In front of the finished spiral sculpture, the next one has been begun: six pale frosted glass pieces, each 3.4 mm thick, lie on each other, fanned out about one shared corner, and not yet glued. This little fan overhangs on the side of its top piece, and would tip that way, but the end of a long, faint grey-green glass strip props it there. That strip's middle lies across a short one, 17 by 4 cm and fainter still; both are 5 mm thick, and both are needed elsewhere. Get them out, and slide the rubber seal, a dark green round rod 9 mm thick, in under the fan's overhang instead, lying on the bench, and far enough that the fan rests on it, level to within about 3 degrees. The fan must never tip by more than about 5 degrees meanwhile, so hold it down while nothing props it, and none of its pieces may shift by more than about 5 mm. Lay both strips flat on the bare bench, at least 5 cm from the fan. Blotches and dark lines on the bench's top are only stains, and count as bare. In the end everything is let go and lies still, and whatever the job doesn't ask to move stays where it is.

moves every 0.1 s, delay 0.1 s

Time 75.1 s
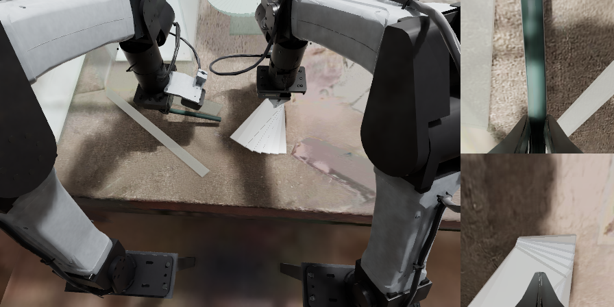C567 R524622335500600500600500497000 L460620330496600499488499401012

R501505495 L515502506501521497500
R501505495 L512502506502519497500
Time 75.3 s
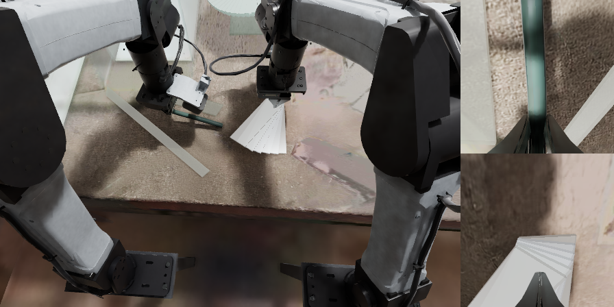C567 R524622335500600500600500497000 L461622330497600497477497403012

R501505495 L511504505502519497500
R501505495 L510505502500515498500
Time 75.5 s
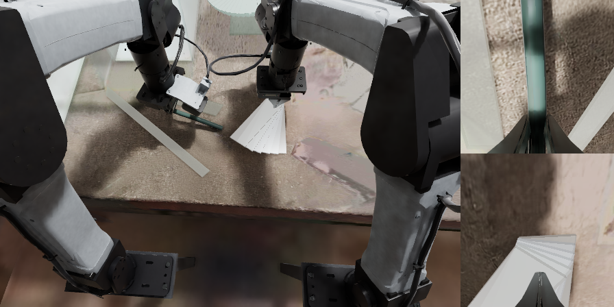C567 R524622335500600500600500497000 L462622331497600499469498405012

R501505495 L509507499499510498500
R501505495 L509509498499507498500
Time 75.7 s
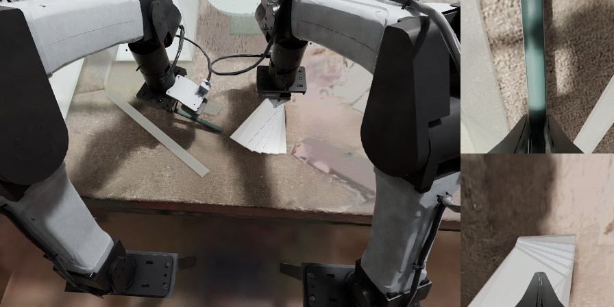C567 R524622335500600500600500497000 L462623332497600500463499407012

R501505495 L509509498499505498500
R501505495 L508510497499503498500
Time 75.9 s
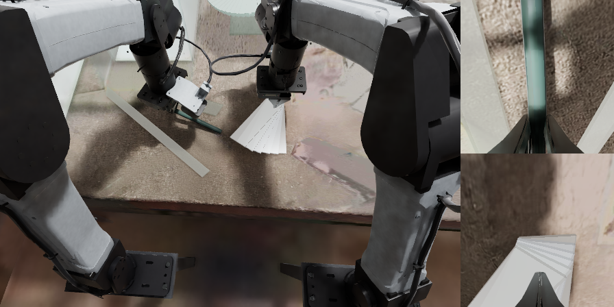C567 R524622335500600500600500497000 L462624333497600500461499408012

R501505495 L508510496498502498500
R501505495 L508508495498502498500
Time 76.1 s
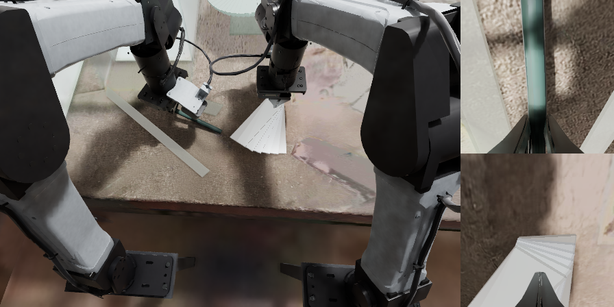C567 R524622335500600500600500497000 L462624333498600501461500408013

R501505495 L508506495497502498500
R501505495 L508505495497502498500
